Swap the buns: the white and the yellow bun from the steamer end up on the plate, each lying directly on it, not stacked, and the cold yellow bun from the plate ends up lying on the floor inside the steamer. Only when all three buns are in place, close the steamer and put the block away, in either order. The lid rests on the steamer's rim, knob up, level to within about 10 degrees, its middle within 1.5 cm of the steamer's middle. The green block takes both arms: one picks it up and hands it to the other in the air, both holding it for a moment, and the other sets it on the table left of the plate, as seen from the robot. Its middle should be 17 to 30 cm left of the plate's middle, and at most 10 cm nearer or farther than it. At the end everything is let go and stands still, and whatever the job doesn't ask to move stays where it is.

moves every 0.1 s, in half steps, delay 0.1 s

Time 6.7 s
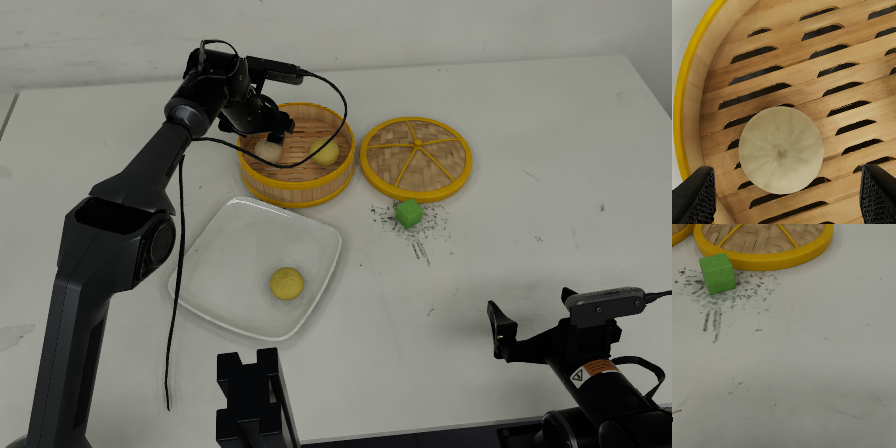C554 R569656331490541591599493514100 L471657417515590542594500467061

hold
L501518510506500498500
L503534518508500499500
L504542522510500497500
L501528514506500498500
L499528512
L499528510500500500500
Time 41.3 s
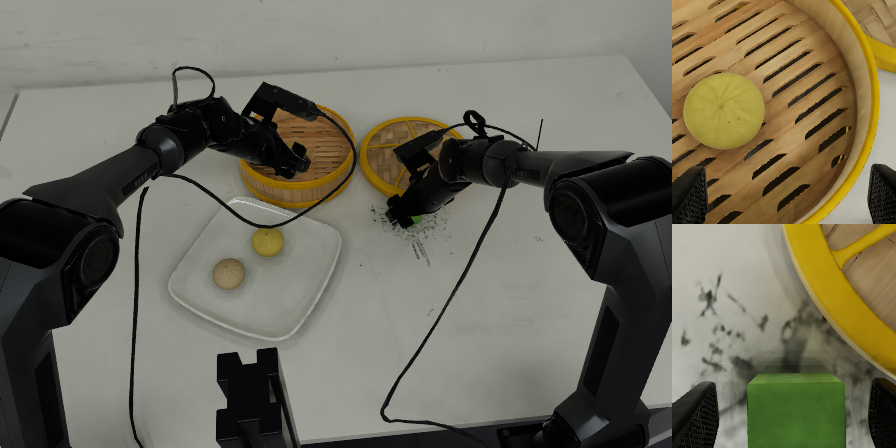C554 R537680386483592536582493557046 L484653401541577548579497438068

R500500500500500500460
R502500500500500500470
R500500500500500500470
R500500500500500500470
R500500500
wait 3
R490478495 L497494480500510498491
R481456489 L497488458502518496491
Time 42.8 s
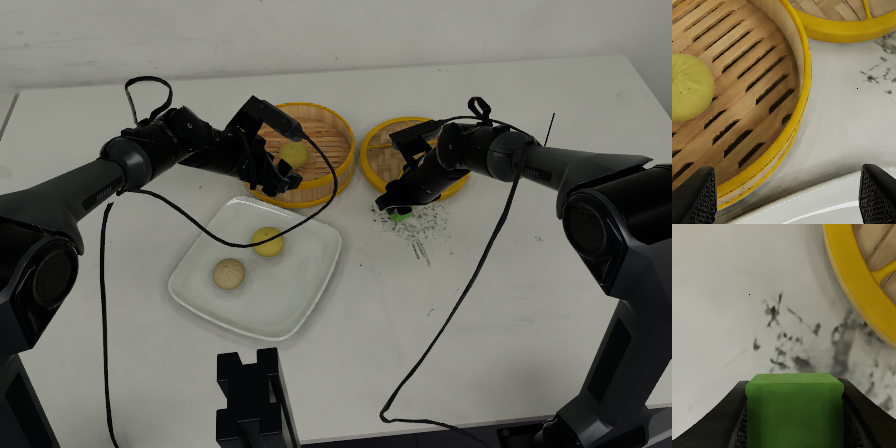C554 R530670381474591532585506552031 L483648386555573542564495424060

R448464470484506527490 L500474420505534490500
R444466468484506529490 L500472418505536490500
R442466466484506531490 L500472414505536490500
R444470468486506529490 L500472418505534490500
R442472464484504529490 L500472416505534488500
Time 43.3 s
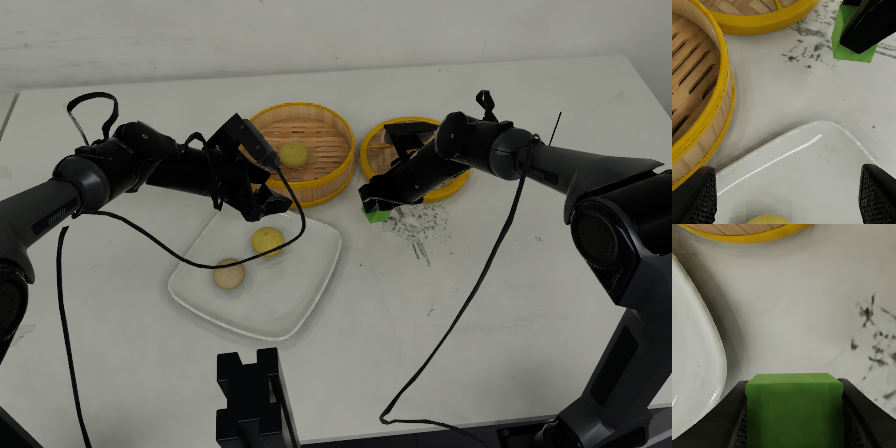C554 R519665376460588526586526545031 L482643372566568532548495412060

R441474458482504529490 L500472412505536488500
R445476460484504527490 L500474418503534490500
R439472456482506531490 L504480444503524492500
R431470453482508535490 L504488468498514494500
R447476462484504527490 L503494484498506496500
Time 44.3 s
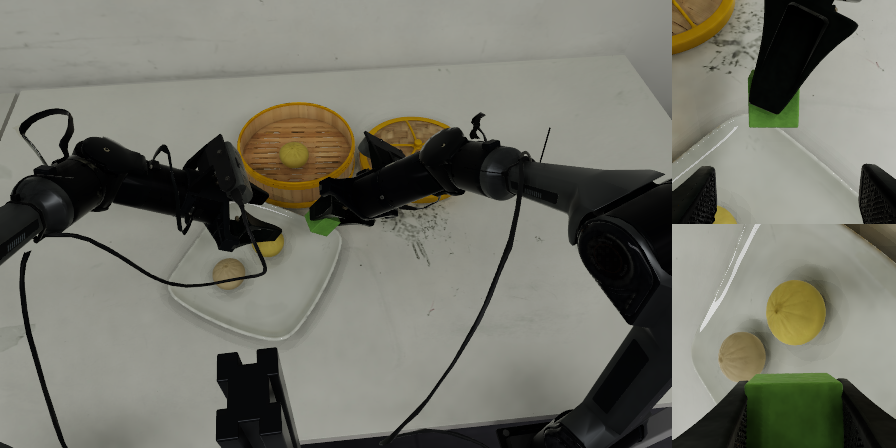C554 R496655362432572517573564525031 L481638357576562520529496404060

R473486482495502514490
R473484484495502514490
R477486486497500512490
R481486489497500512490
R483488489497500510490
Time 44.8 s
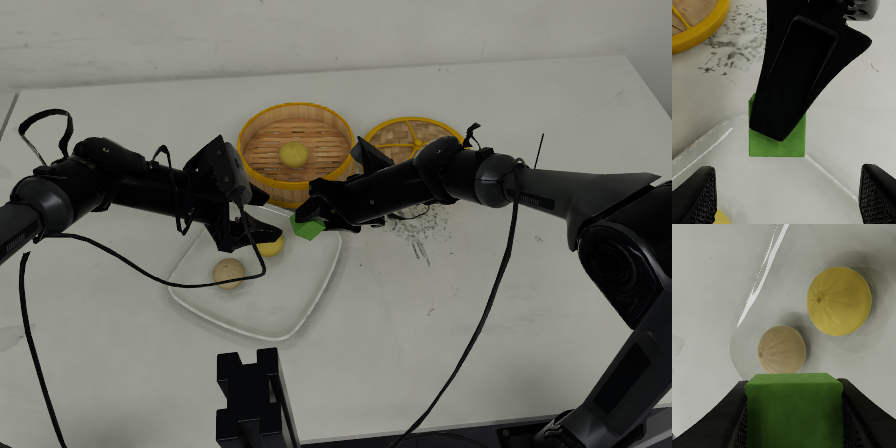C554 R490653359427566515568571520031 L481638357576562519528495404060

R481488489497500510490
R481488489497500510490
R485490491499500508490
R490494493
R494494496
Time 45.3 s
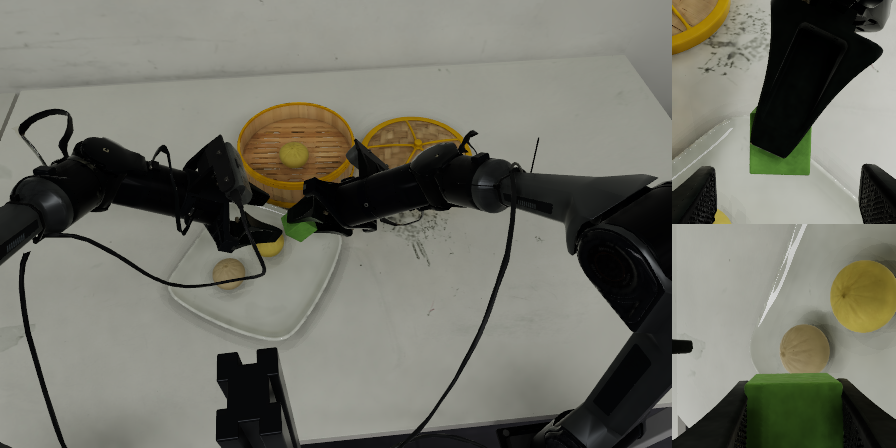C554 R487651357424563516565574517031 L481638357576562519528495404060

R496496498
R498496498
R496496498
R498496498
R498498496
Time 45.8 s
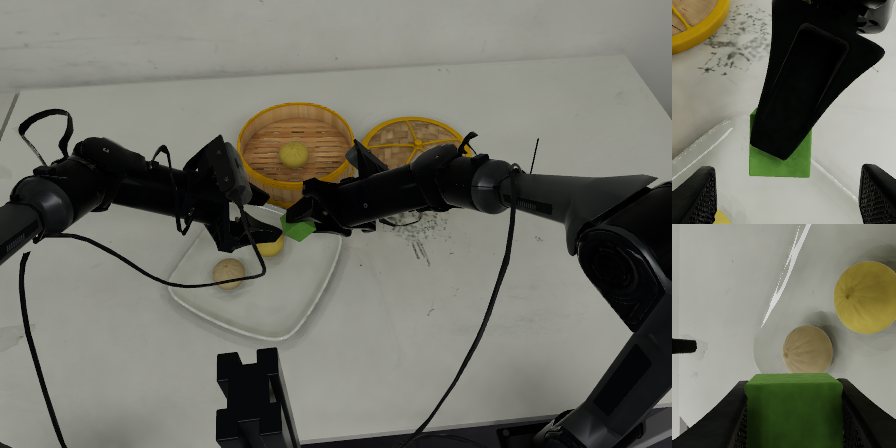C554 R487651357423562516564575517031 L481638357576562519528495404060

R498498498
hold
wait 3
L514514507500502500500
L525524510502502498500
L531532514
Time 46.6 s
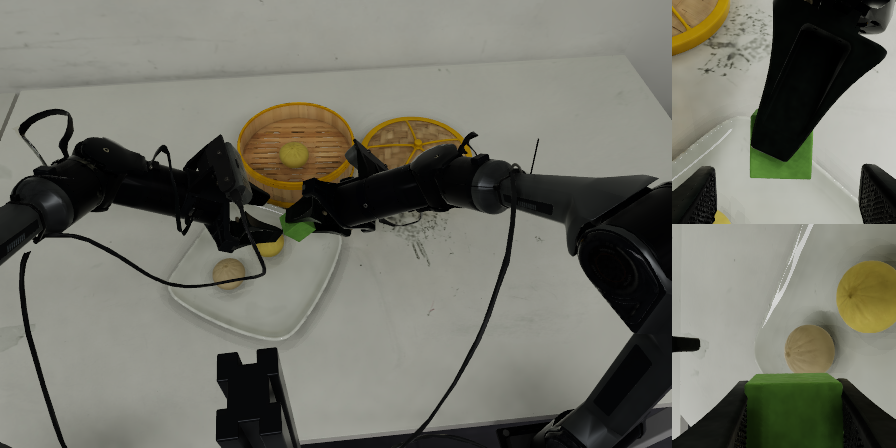C554 R487651357423562516564575518031 L482638357577561519527495404060

L523528514
L519526513502500502500
L517526511
L517526511
L515524513500500500500
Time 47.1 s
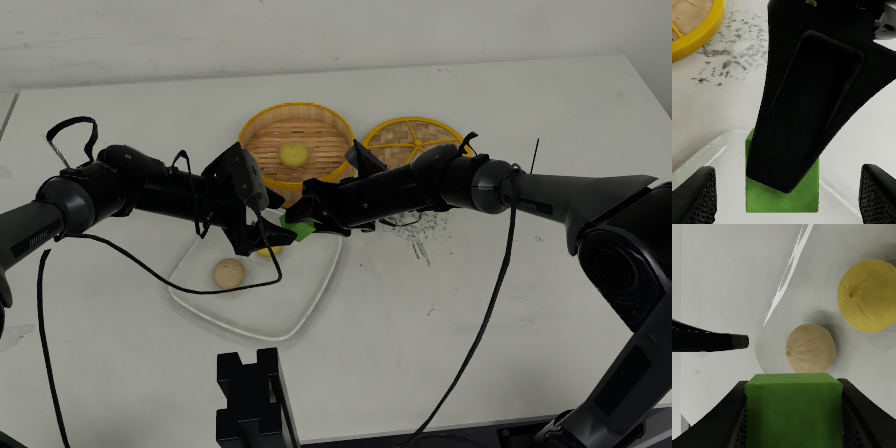C554 R487651357423562516564575518031 L487642358577561519526497404060

L515522513
L515520513
L515520511502500500500
L513516511
L507512511
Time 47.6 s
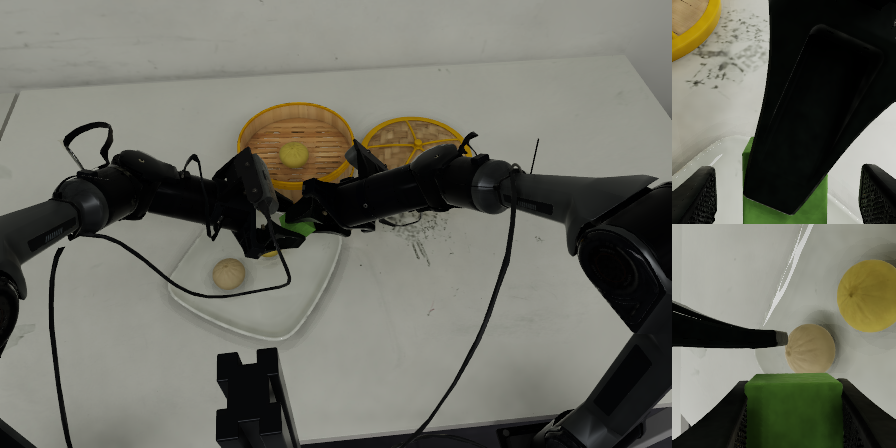C554 R487651357423562516564575518031 L489644359578560518525496403060

L505510508
L503510508
L502508506
L502508506
L502508506
L502506506
L502504504
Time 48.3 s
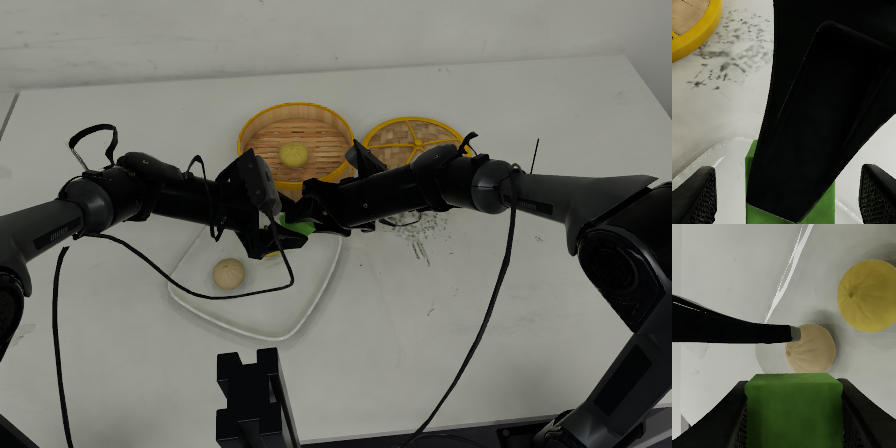C554 R487651357423562516564575518031 L490646360578560519526497403060

hold
hold
hold
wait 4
L500500500500500500460
L500500500500500500460
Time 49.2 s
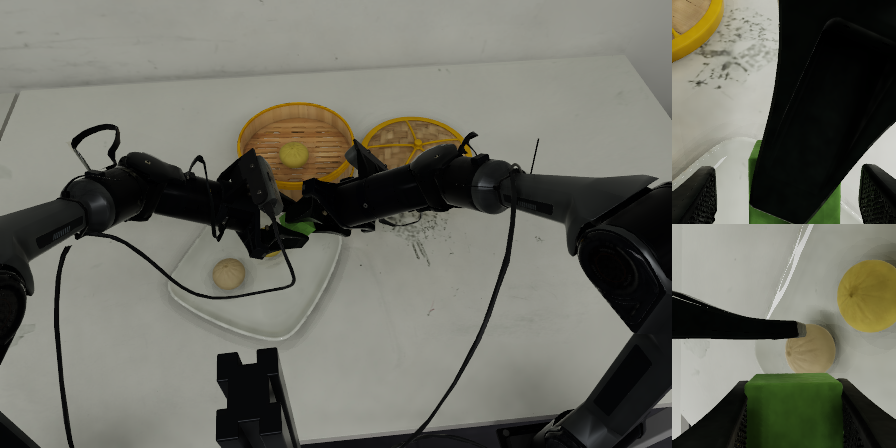C554 R487651357423562516564575518031 L490646360578560519526497403053

L500500500500500500460
L500500502500500500469
L500500502500500500469
L500500502500500500469
hold
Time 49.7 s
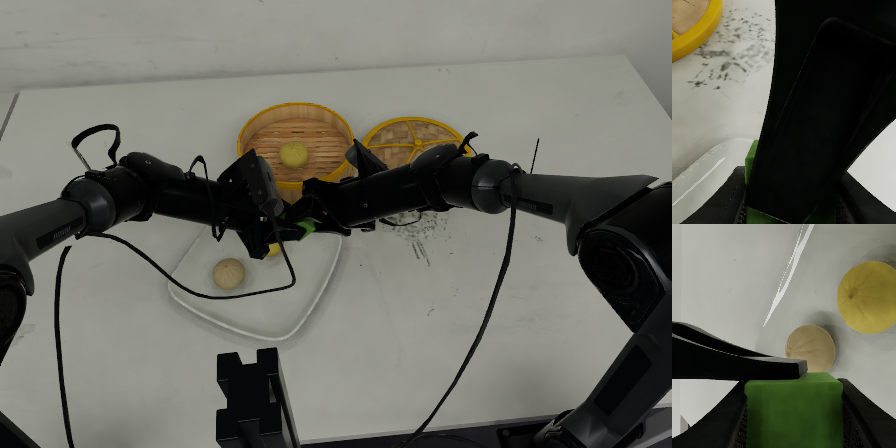C554 R487651357423562516564575518031 L490646360578560519525497403031

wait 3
R500500498498500500522
R500500498498500500522
R498500498500500500518
hold
hold
R504500504
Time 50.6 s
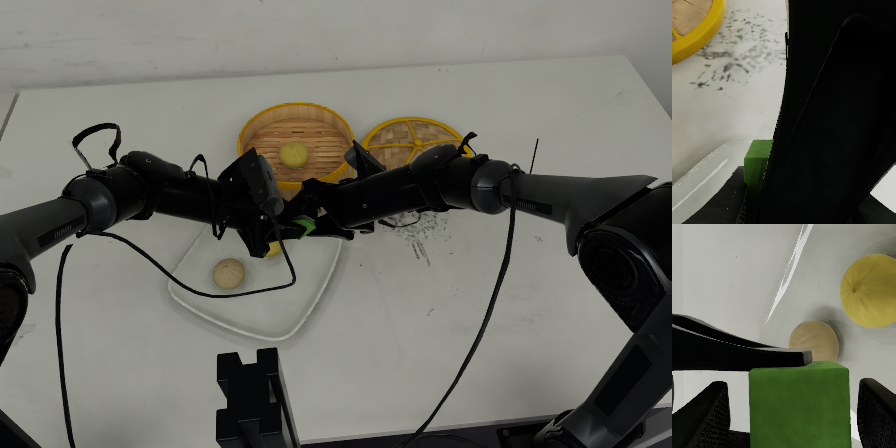C554 R486651356423562515563575517051 L490646360578560519525498403030

R504500504
R524488502
R542476499
R563478510506498494500 L482506497
R577488523511496489500 L464510495
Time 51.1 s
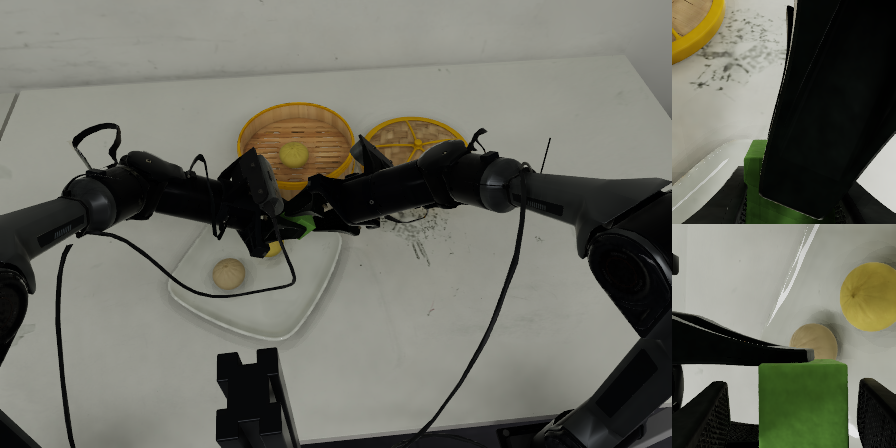C554 R491647358423561517564575520051 L490646361578560519525498403030

R572498527513494487500 L456514493
R565508541519494485500 L447516490496492504490
R560512552523492484500 L437516490491486507490
R552514556523492484500 L437514490489482511490
R552524560523492482500 L432518491487478513490
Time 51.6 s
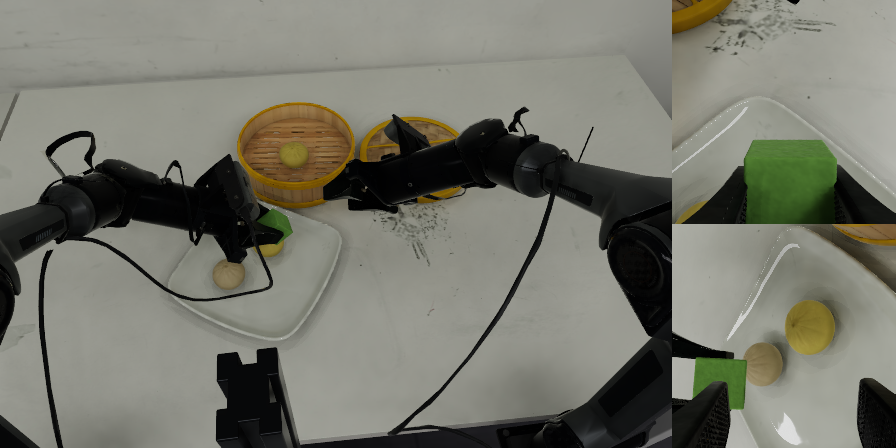C554 R504648366428565522569566530051 L480649360575563521530496405030

R554530562523492480500 L428522491485476515490
R552530558523492482500 L432522493487476515490
R554530560523492482500 L430522495487474517490
R556530566525492482500 L428522493487472517490
R552528564523494482500 L430520493487474515490
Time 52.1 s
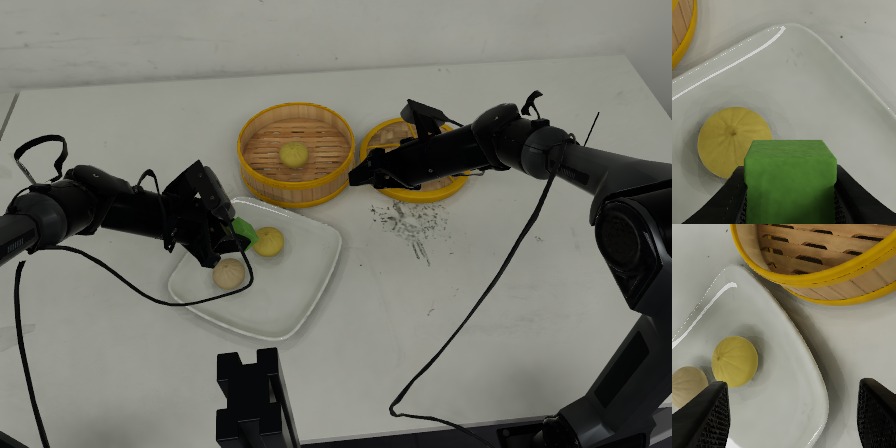C554 R514652379434569530573551545051 L467653359565572526545492411030

R554530566525494482500 L430520493487474517490
R557530568525496480500 L428522495487472517490
R556528566525496480500 L430520495487474517490
R557528568525496480500 L428522493487472517490
R559530570525496480500 L426522493487472517490
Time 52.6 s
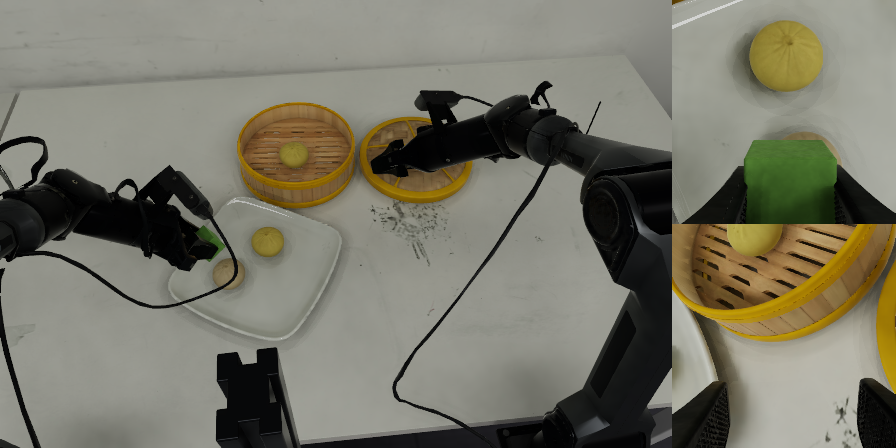C554 R525657392440570538575534557051 L454657359552581528560489421030

R558530566525496482500 L430520493489474515490
R558530566525496482500 L428520493489474517490
R559530568525496482500 L426520493487472517490
R556526566525498484500 L430518493489472517490
R557526568525498484500 L428520495489472517490
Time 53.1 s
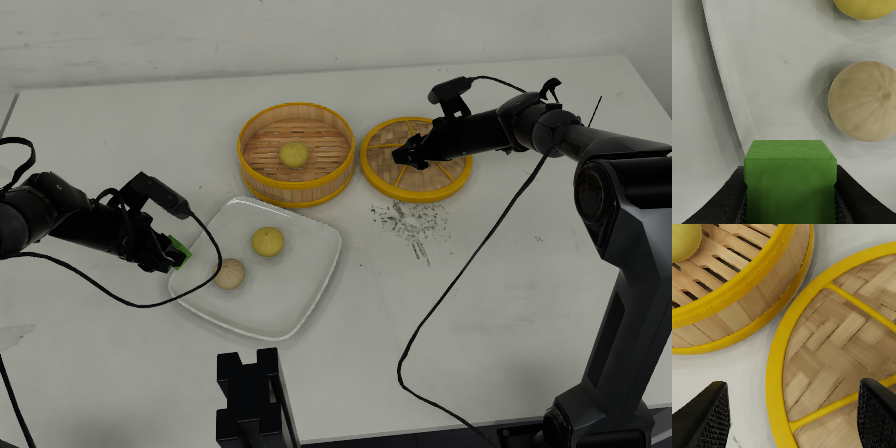C554 R536662406446570548574513566051 L440662358538588528574489434030

R559526570525498482500 L426520497489472517490
R556524566525498484500 L428520497489474515490
R539516545515500489500 L424528497487472517490
R522510524506502496500 L426534499487472519490
R511506511 L436530502489474517490
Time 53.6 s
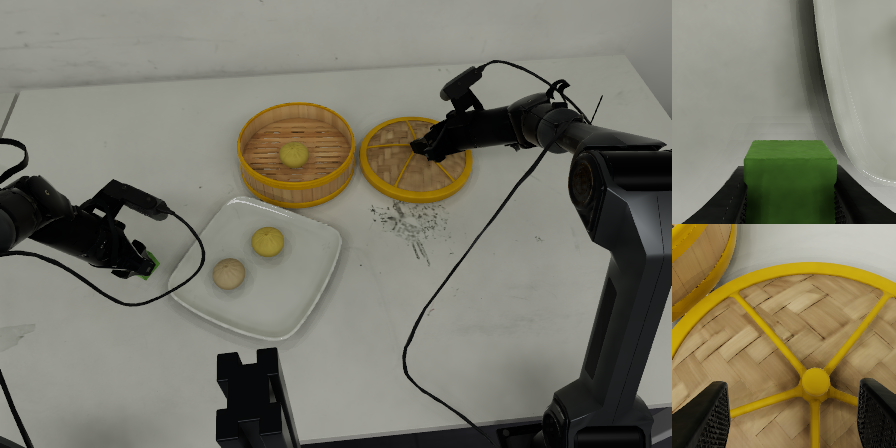C554 R545666418451567556572494569051 L427667356523594525585492448030

R508506507 L448530504495482514490
R508506505 L460530505499488508490
R508506505 L466530506500492506490
R508504505 L472530500500494504490
R506504502 L478528496
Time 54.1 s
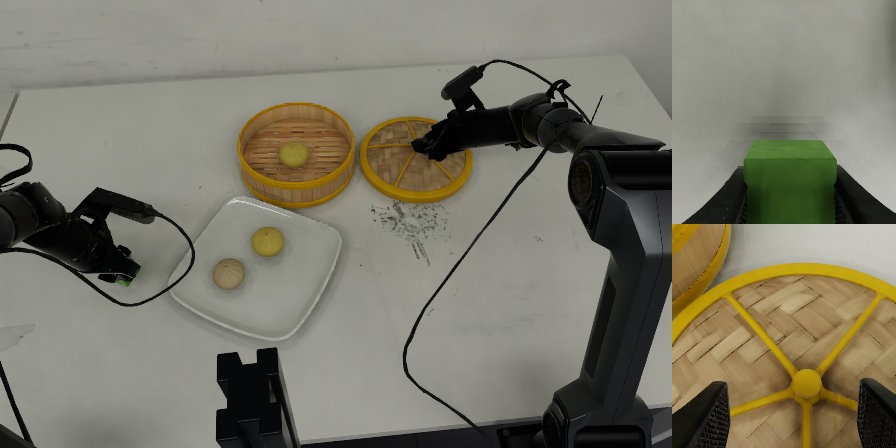C554 R545666419451566557573494569051 L418672357514596523591496458030

L482524497
L484522497498498502490
L486520497
L486520497498496502490
L488518497
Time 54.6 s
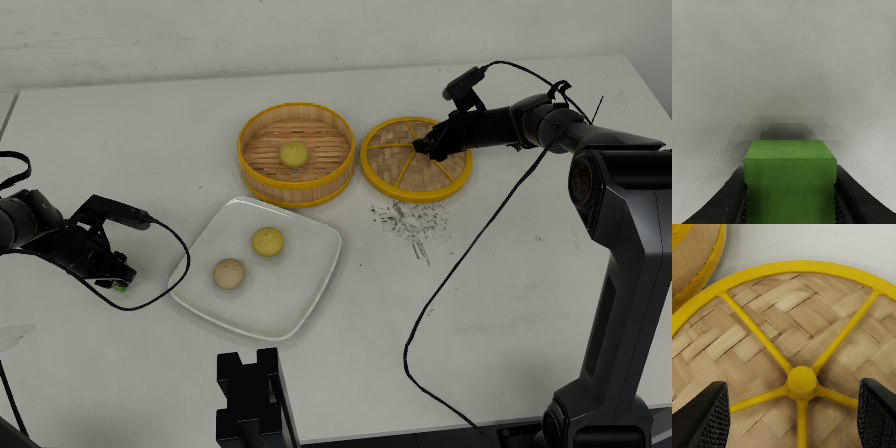C554 R546666419452566557573495568051 L415676356513597522591497459030

L490514497
L492510495
L494508496
L496506496
L496506496
L496506496
L498506496
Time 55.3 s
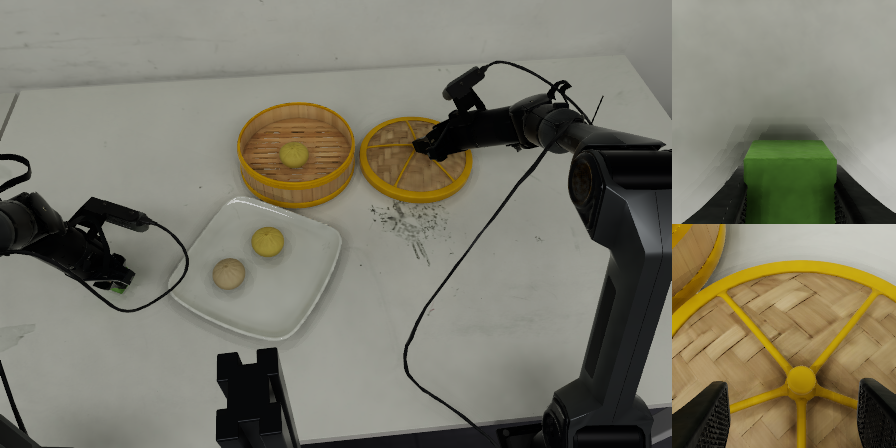C554 R546666419452566557573495568051 L414678356513597522592497460030

L498504498
L498504498
L500504498
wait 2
R491522517500500500489 L500502498498500500530
R482544535500500500489 L500502498498500500530
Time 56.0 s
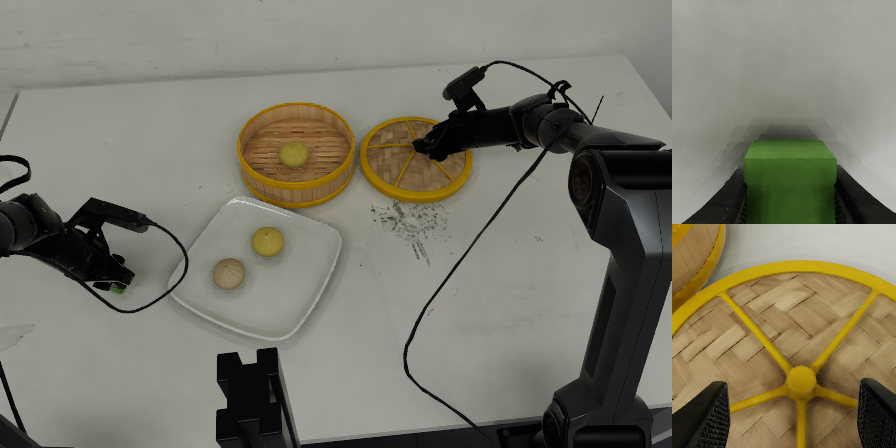C554 R546667419452566557573495568049 L414678356512597523592498460033

R481548537502500498494 L500502498500500500524
R482532523 L498478500502502502506
R487510509 L496456498
R490496503 L494432494
R492496501 L494420494
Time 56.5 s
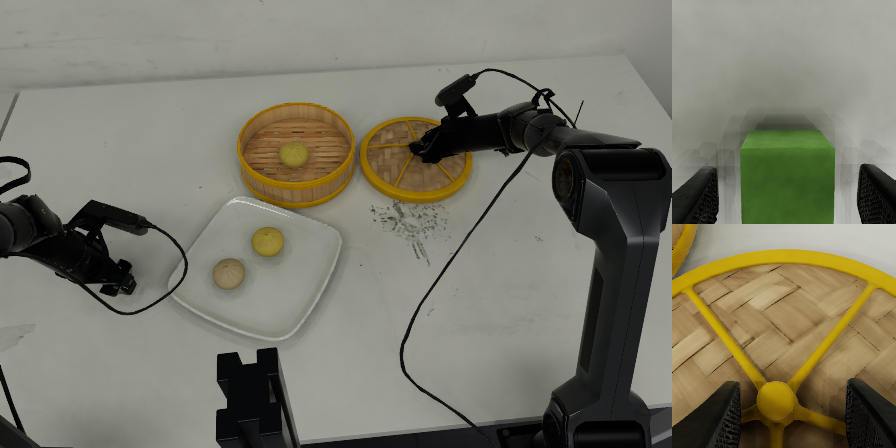C554 R545674424453567558574494567041 L413677355512597521591498460059

R492498501 L494420496
R492496499 L496442498
R492498499 L496450496
R494500500 L496454496
L496452498
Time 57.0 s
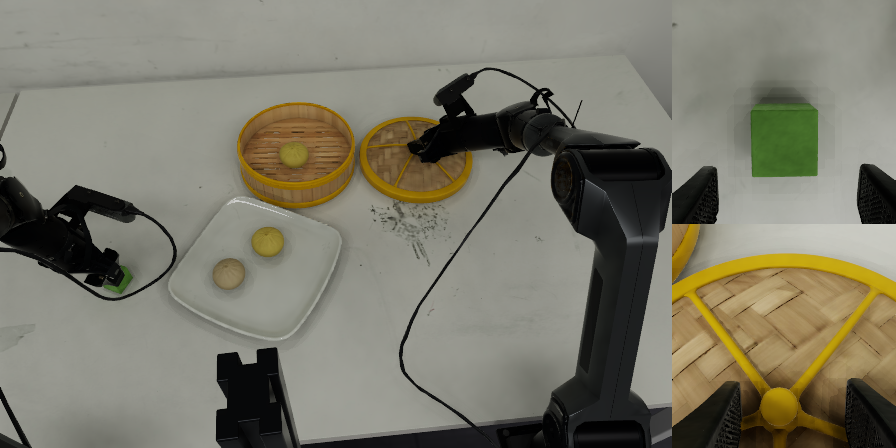C554 R544674424453566558574494567041 L413667353512597521591497459059

L496456500
L496460500
L496462500
L496462500
L496462500
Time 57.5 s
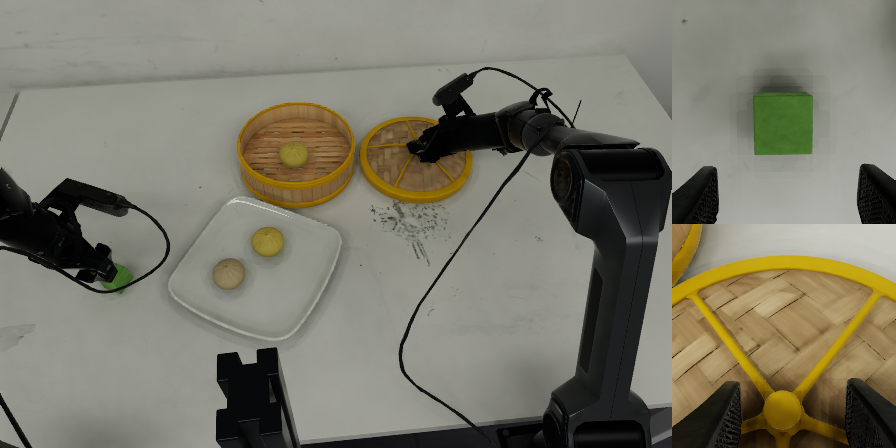C554 R544674424453566558573494568041 L412662352512597521591497459059

L496464500
L498472502
L498476504
L498480504
L498480504
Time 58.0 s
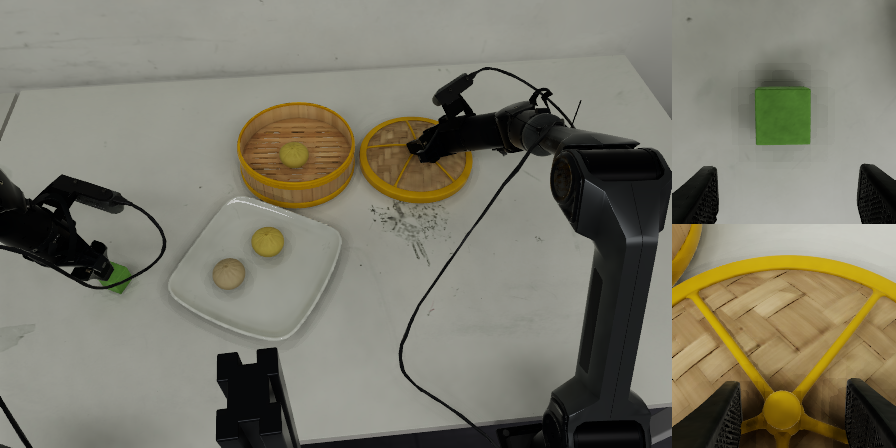C554 R544674424453566558573494568041 L412660351512597521591497459059

L498480504
L500480504
L500484504
L500490504
L500496502
hold
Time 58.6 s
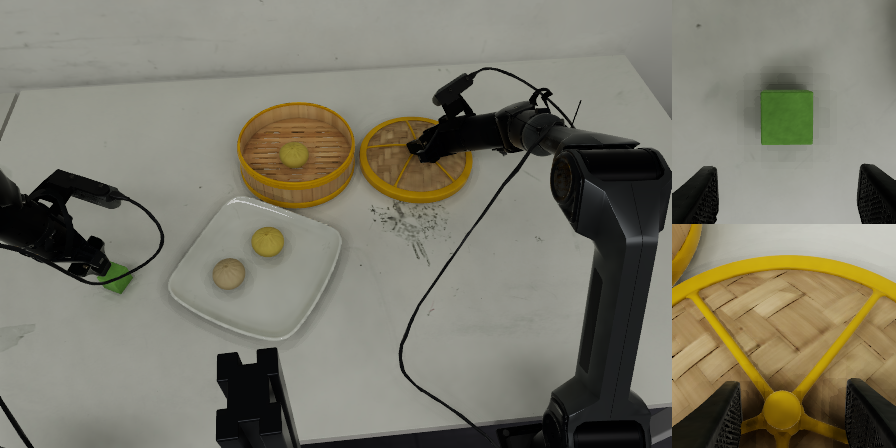C554 R544674424453566558573494568041 L412657352512597522592498460059

hold
hold
R500500500500500500460
R500498500500500500460
R500500500500500500474
R502500500500500500487
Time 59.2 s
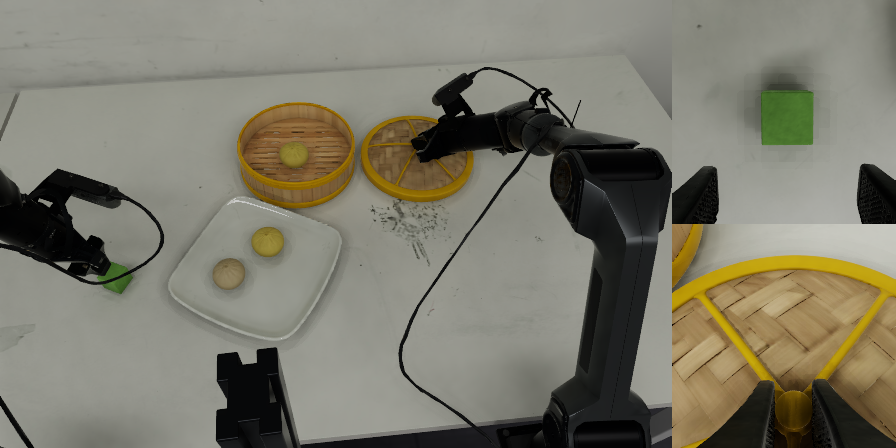C554 R544674424452566558573494568014 L411657352512597522592498460059

R502500500500500500487
R502500500500500500487
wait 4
R500474500
R500450500
R500408500500502500490
R498368500500504502490
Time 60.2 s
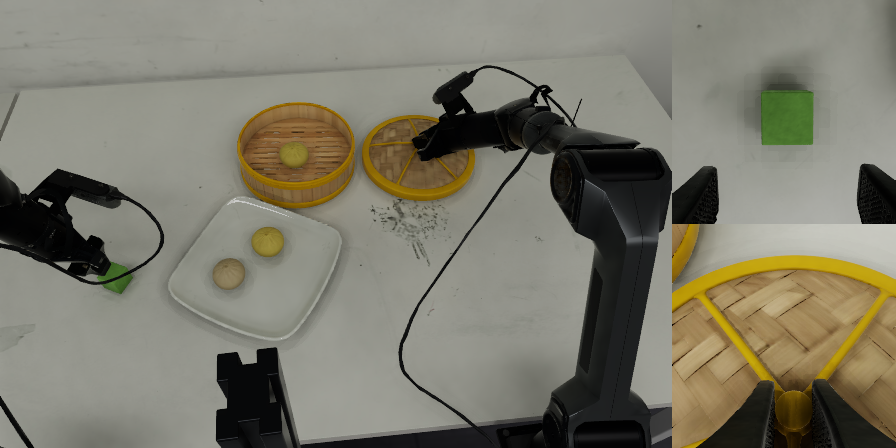C554 R545672424454567557574493567014 L411657352512597522592498460059

R488344497502506502490
R482342495502508502490
R453384489500506500490
R429426487500506500490
R417454486
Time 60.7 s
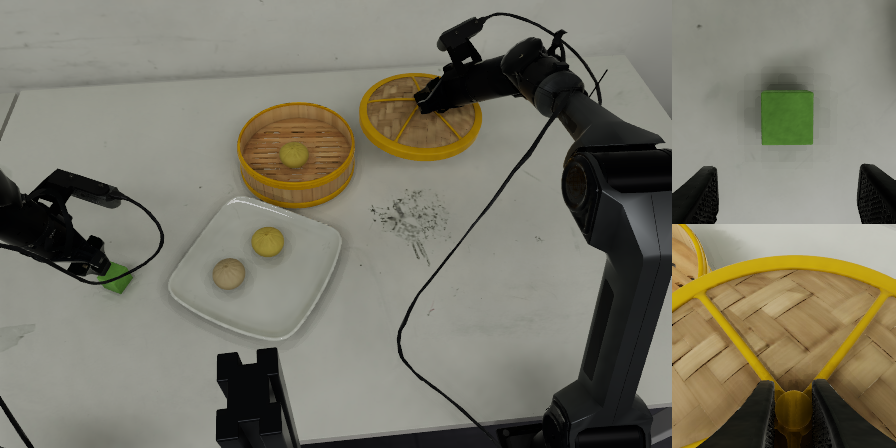C554 R541647425456567559577494564014 L411657352512597522592498460059

R414474490502506500490
R418480498504508500490
R420486502506510500490
R444486504506508502490
R444494504506508502490
